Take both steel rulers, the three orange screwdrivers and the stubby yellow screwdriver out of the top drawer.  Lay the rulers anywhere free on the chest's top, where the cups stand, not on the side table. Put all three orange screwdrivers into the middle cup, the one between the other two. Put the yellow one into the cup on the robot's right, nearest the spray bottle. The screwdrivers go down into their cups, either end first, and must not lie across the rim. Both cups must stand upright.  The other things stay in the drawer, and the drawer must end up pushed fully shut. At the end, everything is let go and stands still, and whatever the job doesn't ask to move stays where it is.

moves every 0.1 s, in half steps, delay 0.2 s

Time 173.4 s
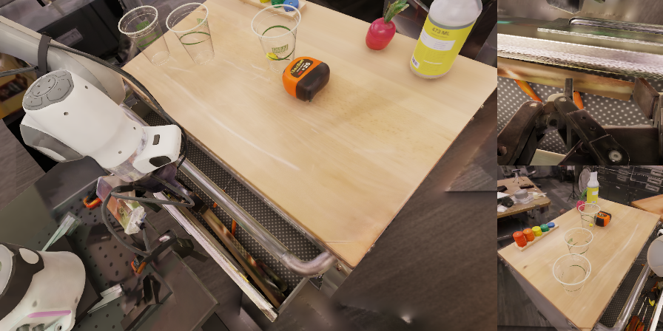C559 R442642309522597488427525564062e340506328

R504478470474506506500
R506482470480506503500
R506484466486508501500
R506488466492508499500
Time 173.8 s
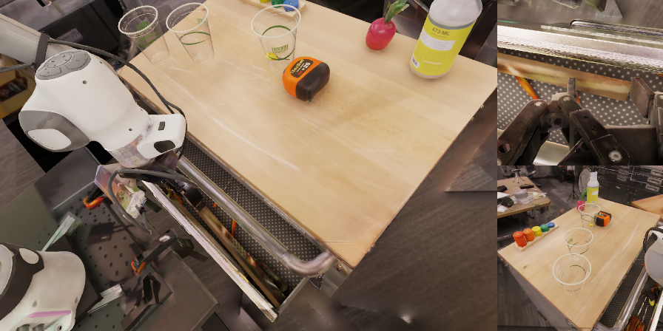C559 R441640309517596478425528560056e342504327

R506488466494508498500
R506488466494508498500
R506490466494508498500
R506490466494506496500
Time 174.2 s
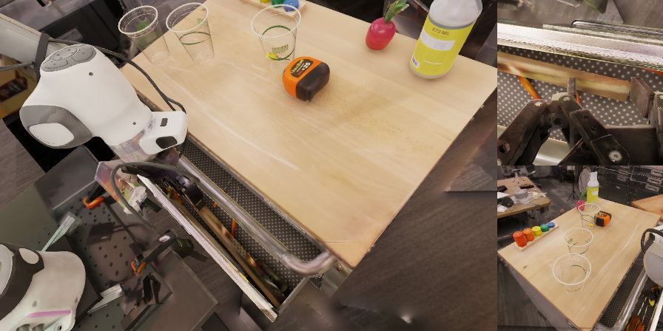C559 R441640309516596476425528560056e342503327

R506490466494504496500
R506490466494504496500
R504490466492512497500
R504490464488522495500
R504490464488528495500
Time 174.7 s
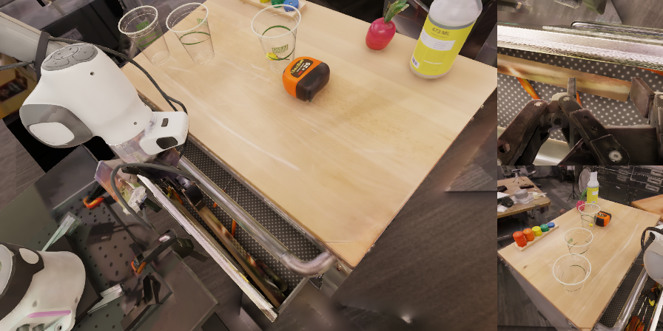C559 R441639309515596476426527562056e342503327

R506490466486530495500
R508490469486532493500
R510490471486532493500
R510490473489528489500
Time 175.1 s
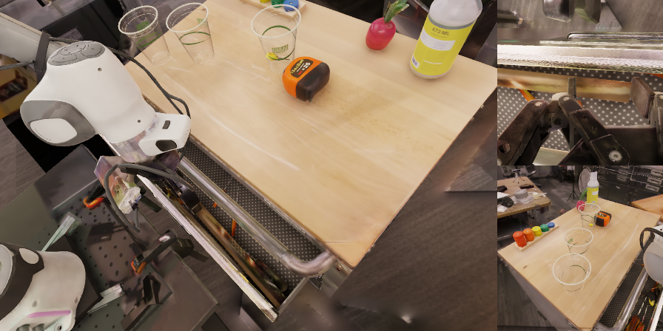C559 R440639308511595472433528569056e342504327

R512488473495522484500
R512488473501516480500
R512486471506512476500e445532484
R512486471512508471500e440526478
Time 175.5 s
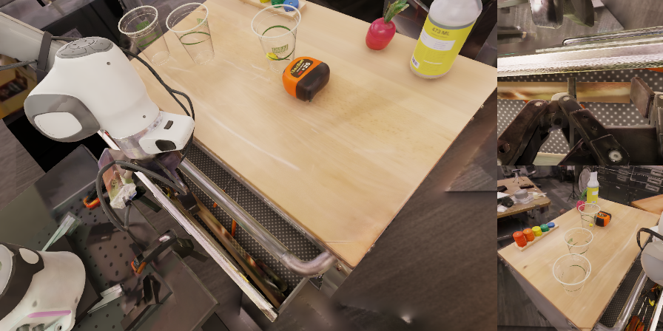C559 R439639308510595469442531576056e341505327

R512486469514506469500
R510486469512502467495
R510486469512500469495
R512486467512500469500
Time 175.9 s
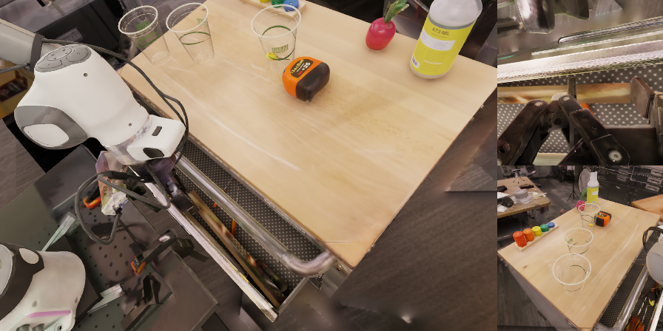C559 R440639308517596477450529581055e337506325

R514484465510500471500
R514484465510500471500
R516484467510500471500
R516484469510500471500
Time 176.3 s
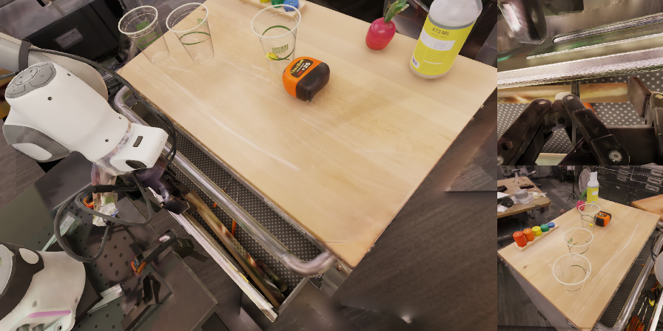C559 R439638309527595485454527585051e332507322

R518484469510498471500
R518484471504490474500e440552476
R518484471496482476500e442552476
R518484473491476479500
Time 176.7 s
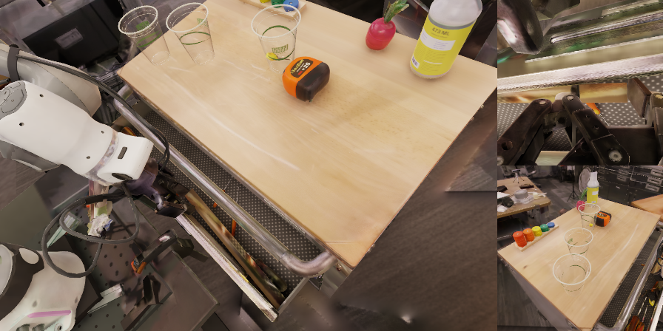C559 R439638309537593494457523587051e326510319

R518484475489474481500
R519482479489472481500
R519482481489470481500
R519482483489470481500
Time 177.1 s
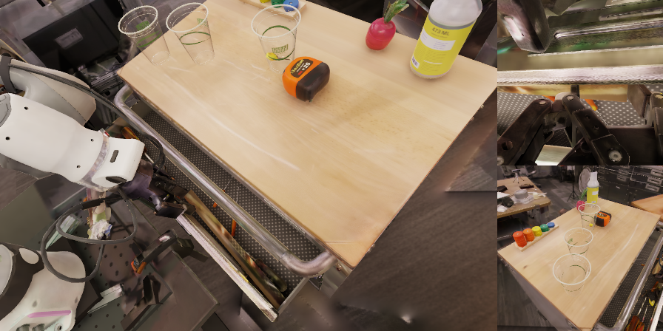C559 R439638308542591495450528582051e322514317

R519482485489468483500e446558463
R519484487487476489500e473532484
R517486487484484497500
R517486485482492503500
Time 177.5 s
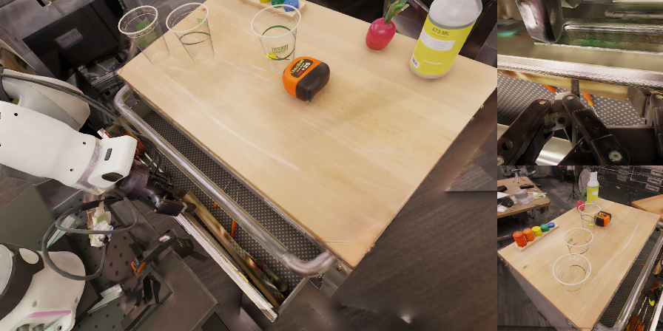C559 R439637309547588497441534573051e317518314

R515488485478498507500
R515488483479504509495
R513488483481508509495
R513488481483508509500
